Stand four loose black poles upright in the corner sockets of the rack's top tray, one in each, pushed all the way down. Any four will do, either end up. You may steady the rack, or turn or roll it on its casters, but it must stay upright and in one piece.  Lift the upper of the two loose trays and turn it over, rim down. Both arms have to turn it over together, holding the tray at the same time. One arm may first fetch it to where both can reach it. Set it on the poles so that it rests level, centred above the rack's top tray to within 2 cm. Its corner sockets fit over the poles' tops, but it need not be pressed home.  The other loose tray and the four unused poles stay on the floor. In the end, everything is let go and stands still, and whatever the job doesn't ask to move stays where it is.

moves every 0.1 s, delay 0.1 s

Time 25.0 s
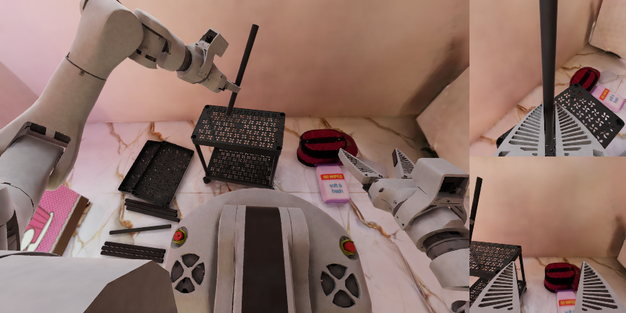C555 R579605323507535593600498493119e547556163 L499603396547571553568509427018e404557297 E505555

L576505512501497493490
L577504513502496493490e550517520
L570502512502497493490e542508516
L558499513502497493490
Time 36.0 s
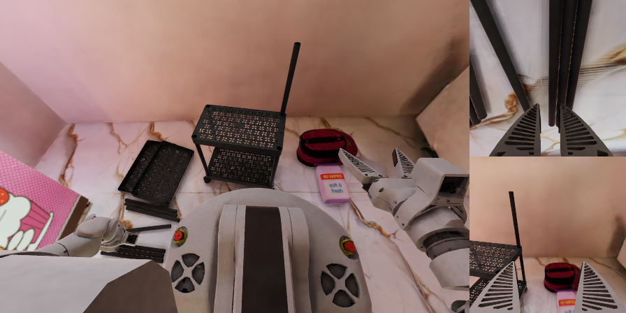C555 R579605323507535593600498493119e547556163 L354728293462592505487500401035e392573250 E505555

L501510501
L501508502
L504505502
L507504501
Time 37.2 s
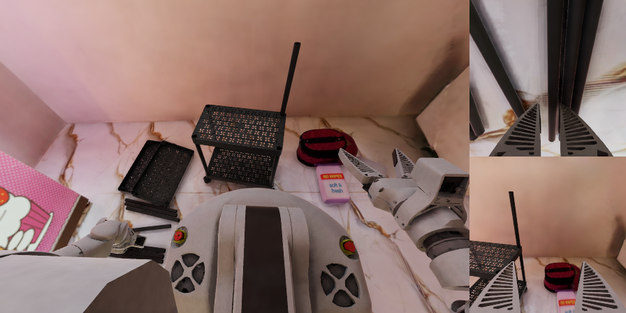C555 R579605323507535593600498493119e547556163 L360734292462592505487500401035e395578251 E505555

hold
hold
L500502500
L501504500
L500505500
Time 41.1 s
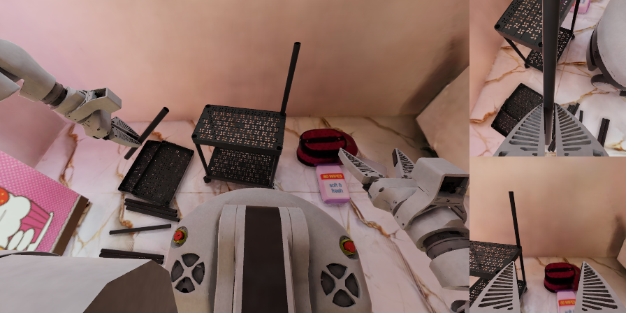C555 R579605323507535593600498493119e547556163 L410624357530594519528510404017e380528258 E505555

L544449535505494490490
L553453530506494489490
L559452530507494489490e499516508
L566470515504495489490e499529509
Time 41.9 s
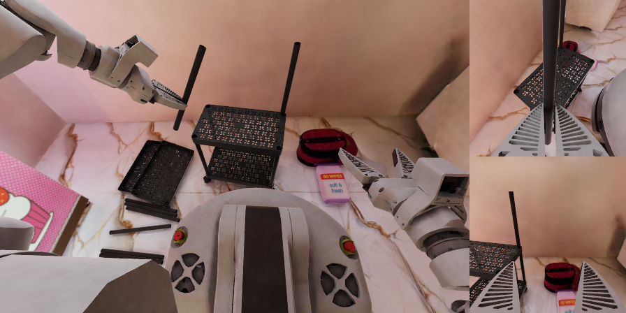C555 R578605323507535593600498493119e547556163 L456600372550580534545509411017e382537268 E505555

L573501489502498492490
L573503487502498492490
L573503487501498492490
L574503486501498492490
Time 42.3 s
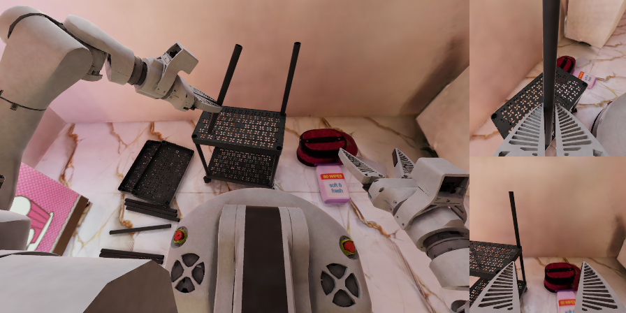C555 R578605323507535593600498493119e547556163 L484602368556573538550507414017e388554275 E505555

L574501487502497492490
L571503490503496493490
L576503488503496493490
L570501488502497493490e537530519
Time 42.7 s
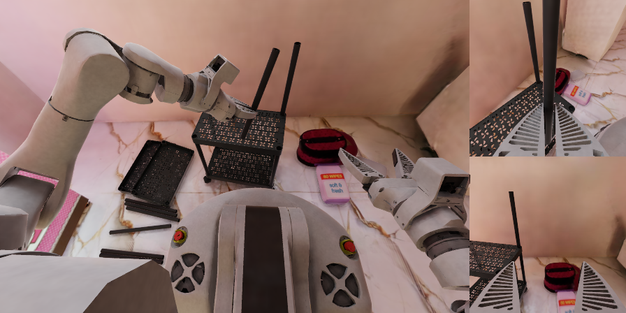C555 R578605323507535593600498493119e547556163 L512605363561567542554503416017e399566282 E505555

L560499490502498494490
L545504495501498495490
L535510494500499495490
L518514498e496495502
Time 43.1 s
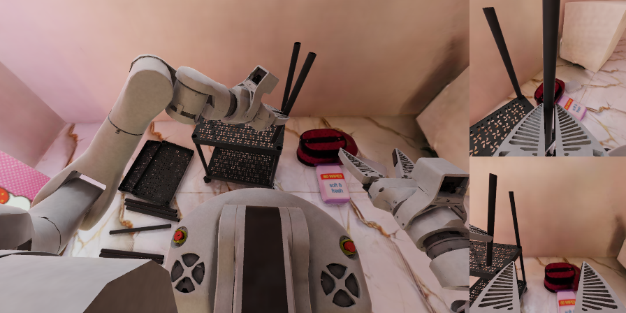C555 R578605323507535593600498493119e547556163 L534608360565562545557501418017e411576288 E505555

L506516499e487487502
L496508506
L497502504
hold
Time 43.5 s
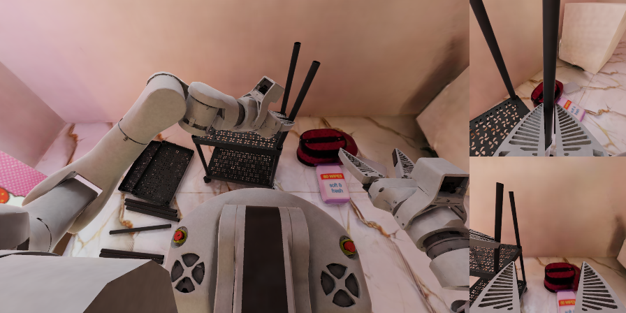C555 R578605323507535593600498493119e547556163 L537612359566561545557499418017e409575288 E505555

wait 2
L499505500
L498509500499499501490
L499510499
L500509498e492489505
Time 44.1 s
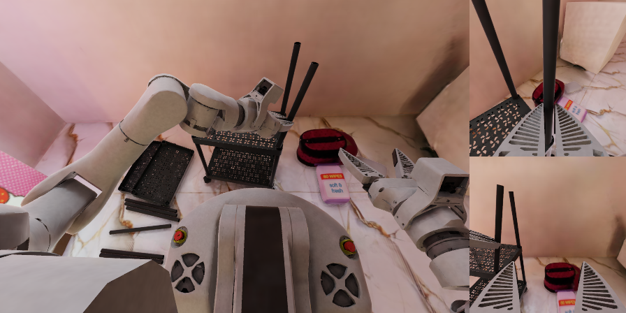C555 R578605323507535593600498493119e547556163 L537614360565561546558500418017e409574288 E505555

L500507499e490486505
L496503506
L499504502
L501503501
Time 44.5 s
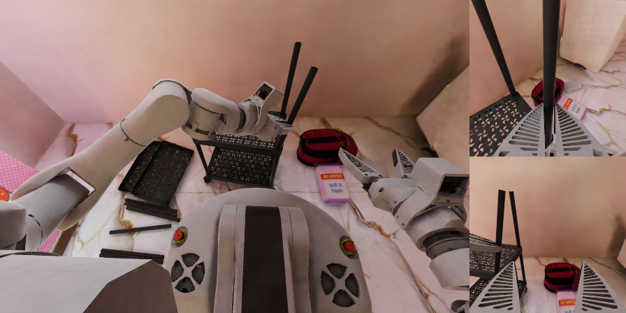C555 R578605323507535593600498493119e547556163 L537617359565561545558499418017e407571289 E505555

L501504500e497494503
L501504500e497493504
L499501502501500499490
L498501501502500497490
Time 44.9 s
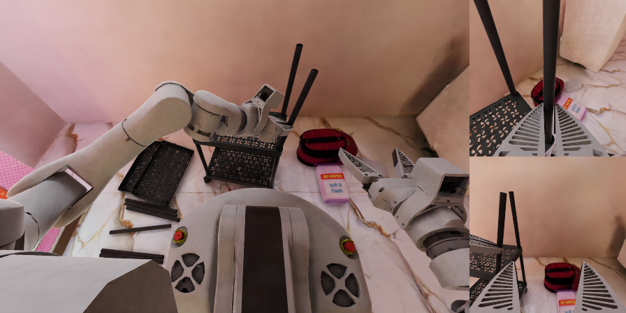C555 R578605323507535593600498493119e547556163 L538618360565561545558499418017e406570289 E505555

L496502497503500496490
L495503493504500495490
L494503492504500494490
L493504491503500493490
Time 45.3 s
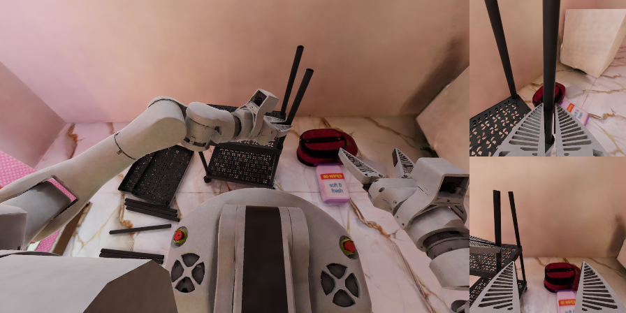C555 R578605323507535593600498493119e547556163 L536618360569554549558501418017e401569284 E505555

L492505492503500493490
L492505492504500494490
L493505493503500495490
L494506493502500495490
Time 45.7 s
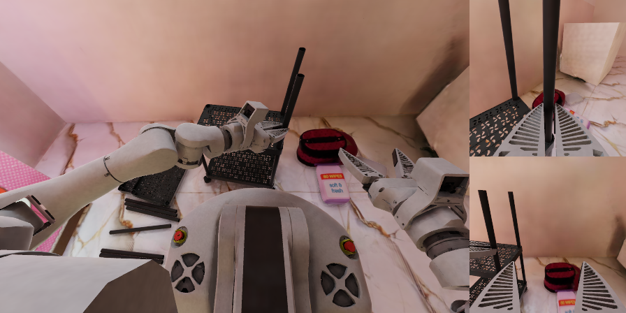C555 R578605323507535593600498493119e547556163 L534618357573544552558500418017e396568276 E505555

L496506496502500496490
L497507497
L499505497
L499505498
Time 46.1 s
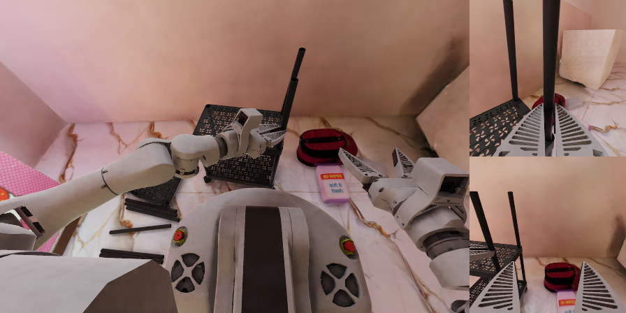C555 R578605323507535593600498493119e547556163 L532619357575539553558500418017e394568272 E505555

L499505498
L499504498
L499504498
L499505498
L499505498
L499504498
L499504498
L499505498
L499505498
L499504498
L499504498
L499503498
L499501498
L499501498499500501520
L499502498499500501520
L499502499499500500517
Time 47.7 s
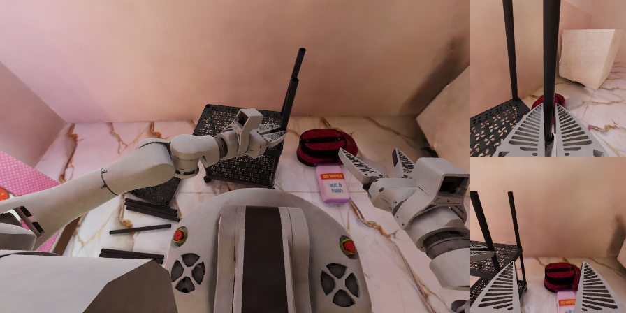C555 R578605323507535593600498493119e547556163 L532619356575540553557500418026e394568272 E505555

hold
hold
hold
hold
L488500492
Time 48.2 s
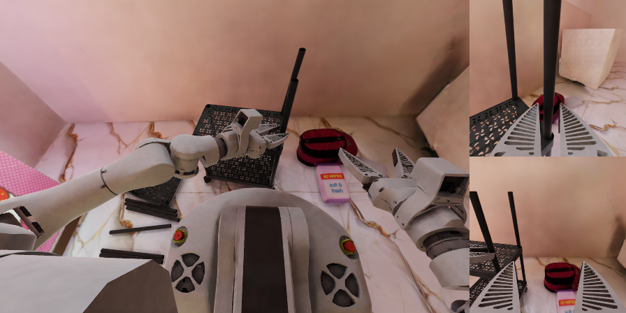C555 R578605323507535593600498493119e547556163 L532619356575540553557500418035e393567272 E505555

L477500484
L475499499502499501500
L477497519505497501500
L491493545507496501515
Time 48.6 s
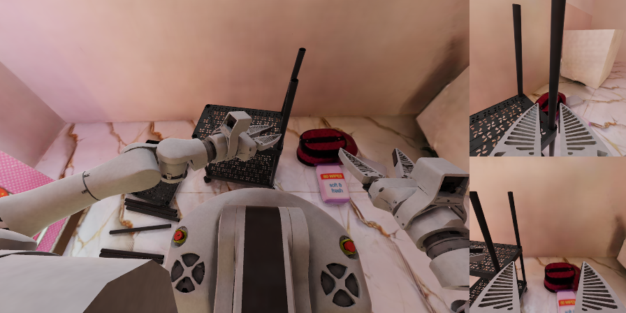C555 R578605323507535593600498493119e547556163 L524618356574538555559501419035e390563269 E505555

L505492559507496501515
L516491560507496501508e530533523
L521493553506497500500e532530523
L524499539503498499500
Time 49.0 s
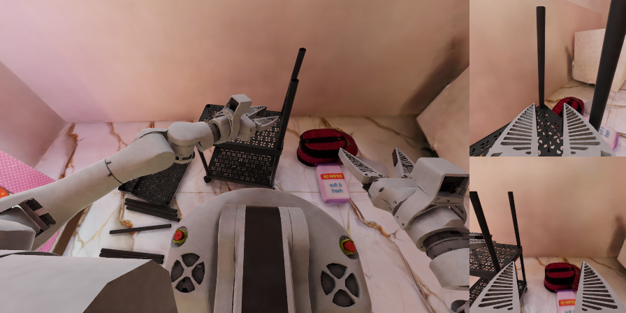C555 R578605323507535593600498493119e547556163 L525617377570534562563510423049e396569275 E505555

L523502531
L520503521
L516503515
L509502507
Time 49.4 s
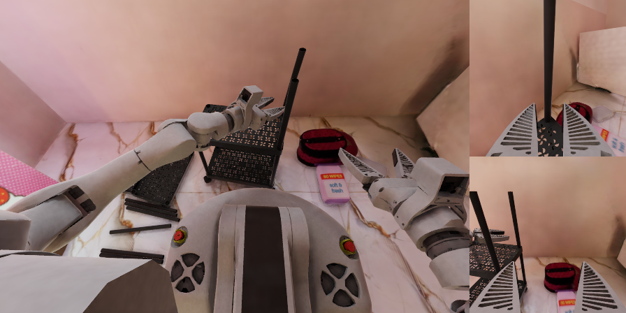C555 R578605323507535593600498493119e547556163 L533618388570533564564511424049e406575282 E505555

L503500502
hold
hold
L511500508
L520500516
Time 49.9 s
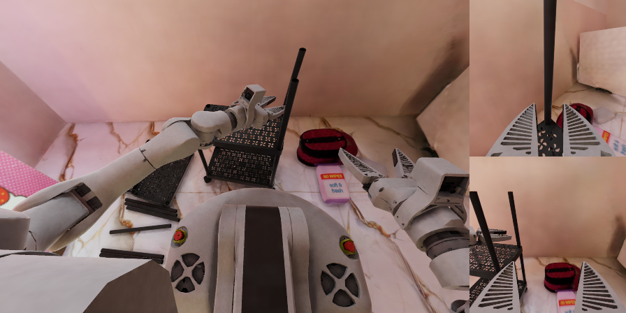C555 R578605323507535593600498493119e547556163 L535619390570533564564511424049e408576284 E505555

L521498518
L519497516
L514498511
L511498508
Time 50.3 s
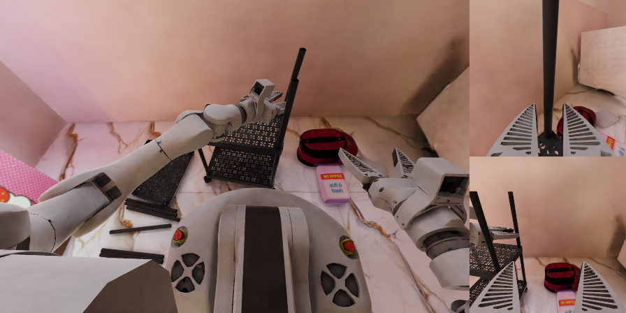C555 R578605323507535593600498493119e547556163 L542619396570533564564511424049e415578290 E505555

L506500504500500501460
L502500502500500501460
L500501500500500500471
L501501500501500500483
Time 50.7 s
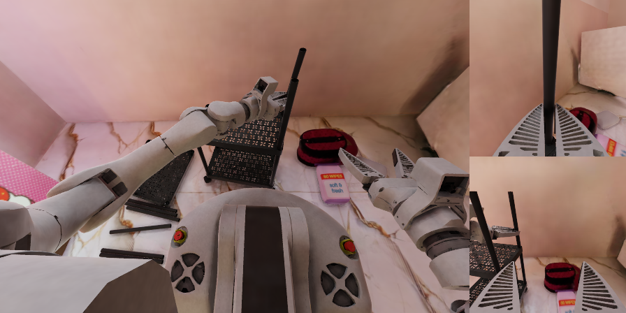C555 R578605323507535593600498493119e547556163 L544618398570533564564511424018e417578292 E505555

L501500500501500500483
L501500499500500500483
L500501501498500500490
L500501503496500500490
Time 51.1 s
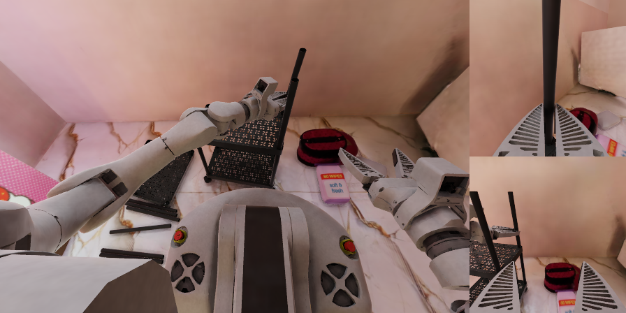C555 R578605323507535593600498493119e547556163 L544618398570533564564511424018e417578292 E505555

L500502505494500499490
L499502505494500499490
L499502505495500500490
L499502505495500500490
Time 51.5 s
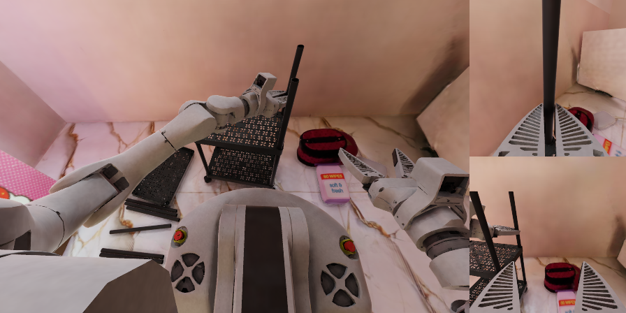C555 R578605323507535593600498493119e547556163 L544618400570536561564505424018e418576293 E505555

L499502504495500500490
L499502503496500500490
L499502501
L500502500
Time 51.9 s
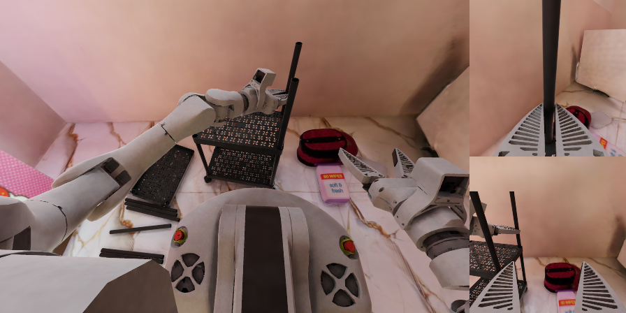C555 R578605323507535593600498493119e547556163 L544618401571539559564501423018e419575295 E505555

L500502500
L500502500
L499502499
L499502499
hold
L500502499
L500502499
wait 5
L500501500
L500501500500500500519
L499501500500500500519
L499500500500500500517
hold
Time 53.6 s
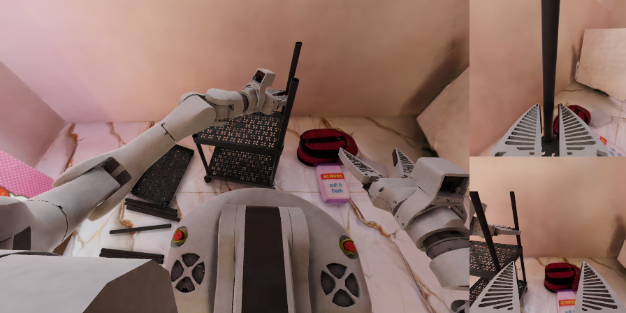C555 R578604323507535593600498493119e547556163 L544619401570540559564501423034e419575295 E505555

L501498501
L501497501
L501497501
L489497491
L478497482
L456499474500500502500
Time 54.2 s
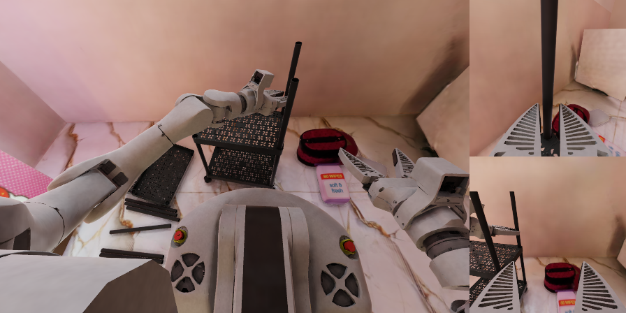C555 R579604323507535593600498493119e547556163 L541619398571539559564500423035e415574293 E505555

L441501469499501504500
L431504472499503507500
L428506476498504509500e456468468
L427504481498503509500e462464469
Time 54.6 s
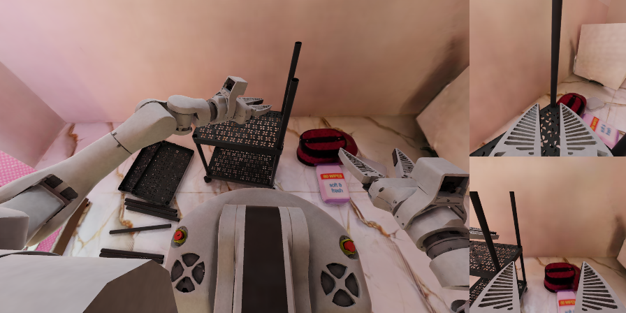C555 R578604323507535593600498493119e547556163 L517618388569544557562503422035e398566281 E505555

L430508477497504509500
L429506478497504510500
L429504479498504510500
L429505479498504510500e483455471
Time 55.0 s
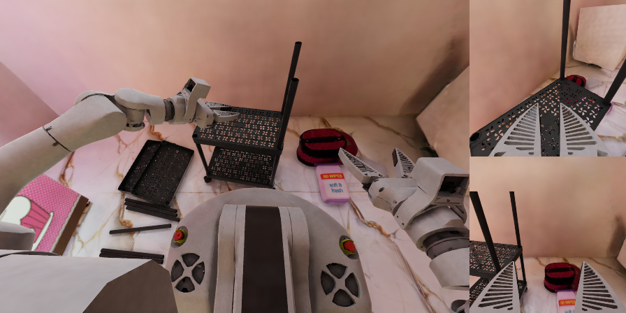C555 R578605323507535593600498493119e547556163 L489619380566555551558507419035e385549269 E505555

L428508478497504510500e489460472
L431521469495505510500
L432525466494505511500
L432533461493506513500e494507469
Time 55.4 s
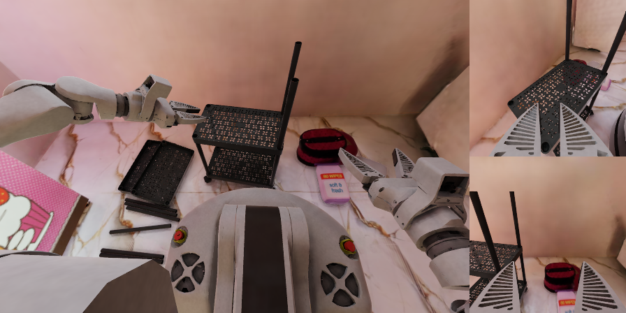C555 R578605323507535593600498493119e547556163 L460616375560564548552514416035e380533258 E505555

L434539457492505512500e494522467
L439528465494503511500
L441530465495505512500
L446535462495506513500e499509480
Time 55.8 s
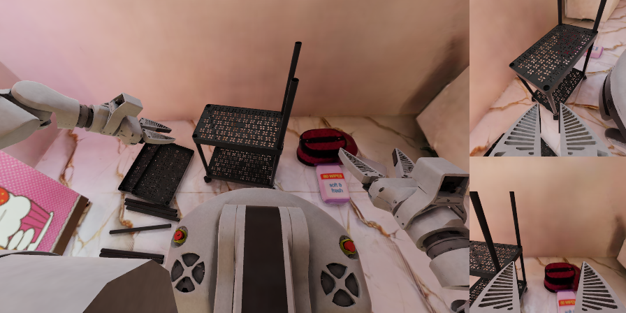C555 R579604323507535593600498493119e547556163 L432628361549578538543516411035e379535247 E505555

L448537462495506514500e499510481
L453538462496507514500
L455541461496507514500
L459545458495507515500
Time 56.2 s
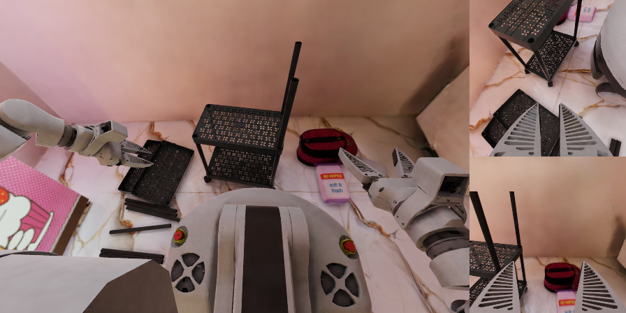C555 R579604323507535593600498493119e547556163 L411643346534589529532518407035e378538241 E505555

L461547458495507515500
L464547459495508515500
L465549457494508515500
L465548459495508516500
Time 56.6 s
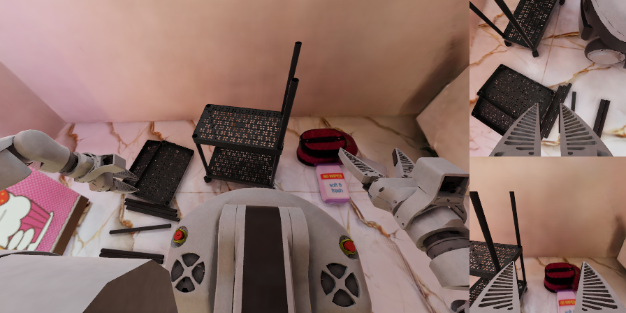C555 R579604323507535593600498493119e547556163 L394663329516597519520516403035e378538238 E505555

L464547460495508516500e501509499
L464547460495507516500e502513501
L464544466497506515500
L462544466496507515500
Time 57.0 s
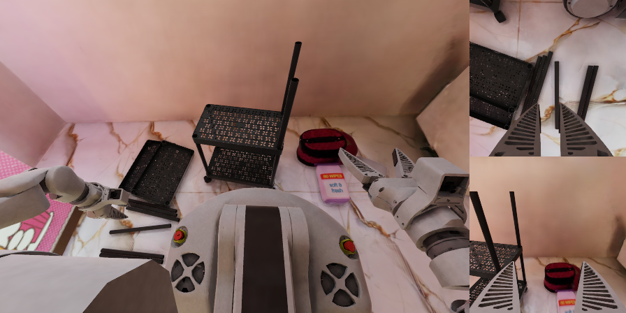C555 R579604323507535593600498493119e547556163 L379684310494599511507511401035e379541239 E505555

L461544467496508516500
L460541473497508516500e507532503
L462540478498507516500e510541497
L474544482499504511500
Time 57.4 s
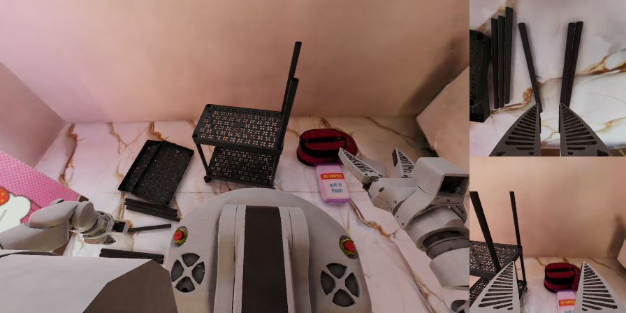C555 R579604323507535593600498493119e547556163 L362703292471596504494503400035e381550242 E505555

L479542493500503508500
L486538501500502505500
L495536506
L499528509
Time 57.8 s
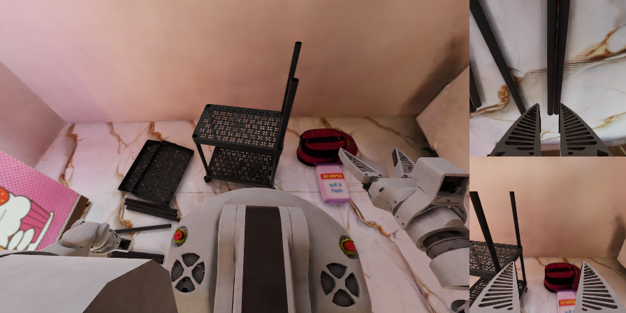C555 R579604323507535593600498493119e547556163 L353720285461592503490499401035e387566243 E505555

L502521508
L503511506
L504504505
L503502503
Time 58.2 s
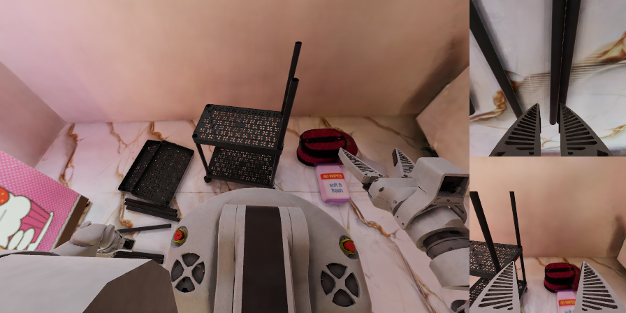C555 R579604323507535593600498493119e547556163 L352727286461592504491500400035e391572245 E505555

L503502502
L504501502
L504501502
L503501502
L503501502
L503501501
L503501501
L503501502
L503501502
L503501501
L503504499
L503507497
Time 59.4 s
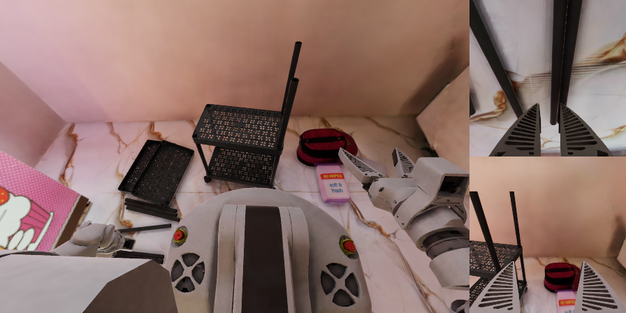C555 R579604323507535593600498493119e547556163 L352727287461592504491500400035e391573246 E505555

L504508498
L504508501
L504508502
L504508503
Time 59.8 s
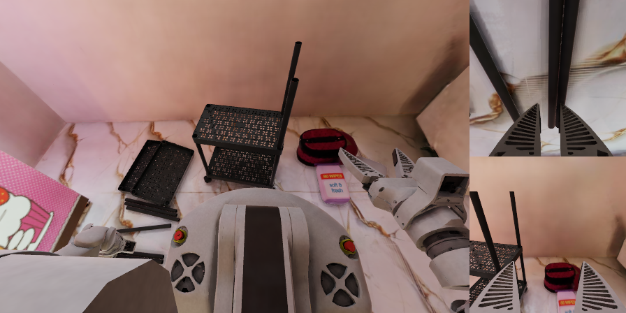C555 R579604323507535593600498493119e547556163 L352730285461592504491500400035e392574246 E505555

L507506503
L510504502
L511504501
L511504500
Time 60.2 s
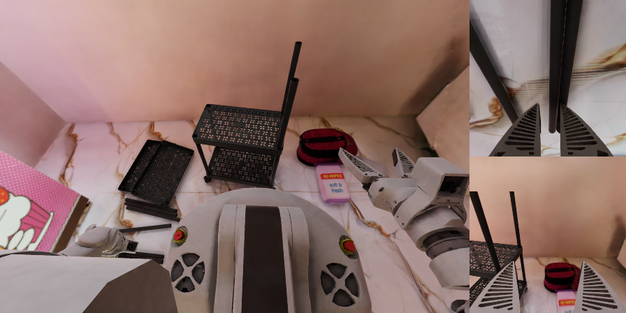C555 R579604323507535593600498493119e547556163 L354732286461592504490500400035e393576246 E505555

L511504500
L511503500
L511504500
L510505500
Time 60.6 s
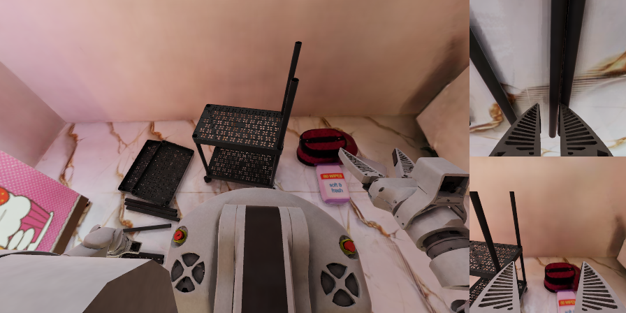C555 R579604323507535593600498493119e547556163 L357733285461592504490500400035e394577246 E505555

L507503500
L503501501
L502501501
L502501501
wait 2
L502500501
hold
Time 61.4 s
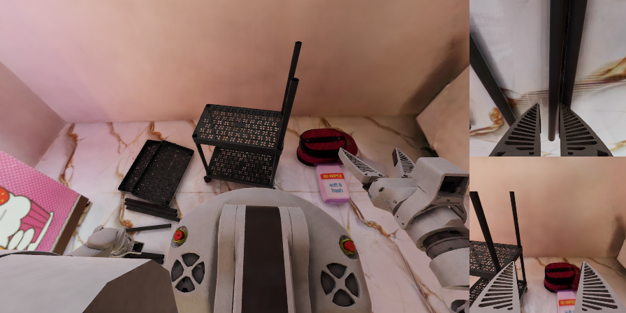C555 R579604323507535593600498493119e547556163 L358734285461592504490500400035e395578246 E505555

hold
hold
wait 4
L500503500
L501505500
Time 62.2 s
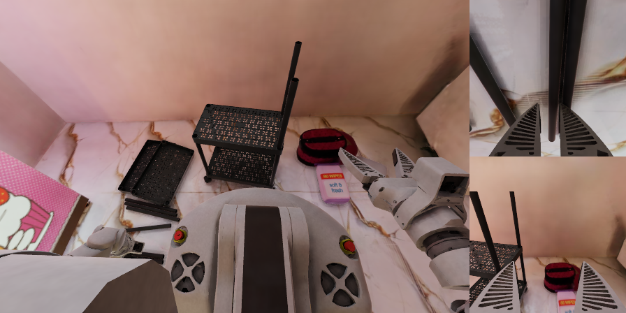C555 R579604323507535593600498493119e547556163 L359734285461592504489500401035e395578246 E505555

L501505500
L501505501
L501503501500500500465
L501501502501500500465
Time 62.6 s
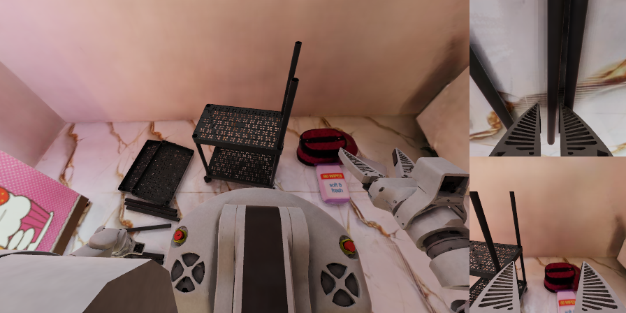C555 R579604323507535593600498493119e547556163 L359735285461592504489500401027e396579247 E505555

L500501501501500500483
L500501500500500500484
L500500500500500500484
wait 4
L500486500
L500472501
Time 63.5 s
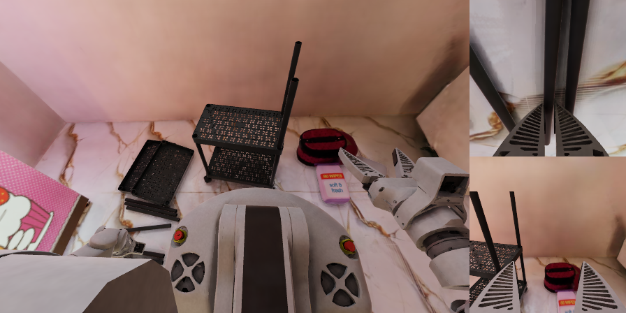C555 R579604323507535593600498493119e547556163 L359735286462592504489500401017e395577246 E505555

L502452505501498499490
L506439508502496497490
L514440517503495495490
L520446522504493493490
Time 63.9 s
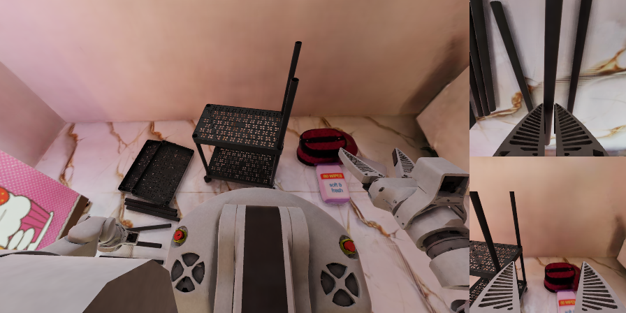C555 R579604323507535593600498493119e547556163 L362714292465593506494505400017e386564241 E505555

L523449529505491491490
L525451528504491490490
L526452528504491490490
L526453528505491491490e497488485
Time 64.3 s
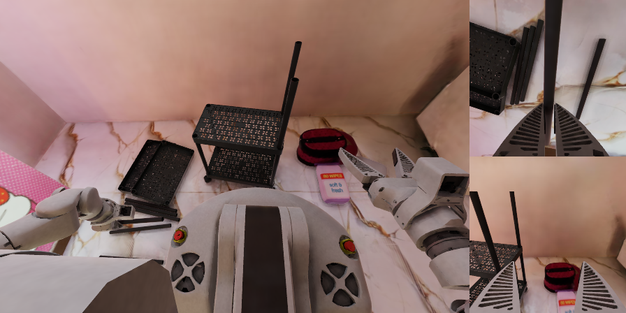C555 R579604323507535593600498493119e547556163 L372692307477597511508513401017e381549239 E505555

L527454529505490491490e498494485
L528454531506490489490
L527451536507490489490
L527452535506489490490
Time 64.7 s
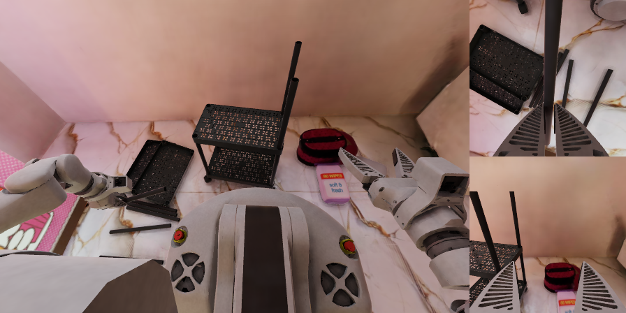C555 R579604323507535593600498493119e547556163 L382671321488598517523520405017e380545235 E505555

L527450538506489490490
L526447542507490490490e498489511
L526446542508490490490e497486514
L524447541507490491490
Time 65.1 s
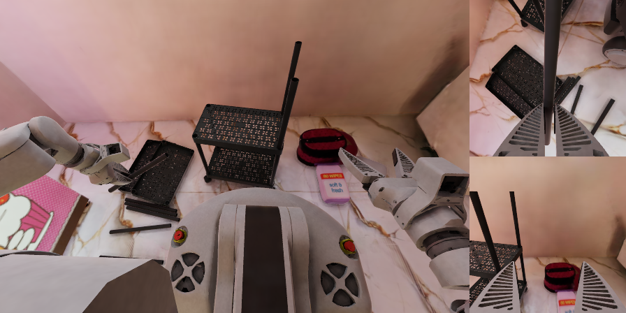C555 R579604323507535593600498493119e547556163 L393650336500597525540523411017e379544237 E505555

L524447542507490491490
L525444545508490490490
L526445546508490490490
L527447545508489490490e501490525
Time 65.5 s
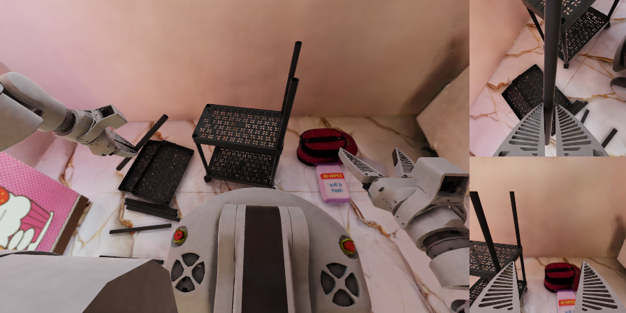C555 R579604323507535593600498493119e547556163 L404630352509594534556523420017e379541244 E505555

L528446550509488490490e502492528
L529450550509489490490
L532449555510488489490
L535452557511487489490
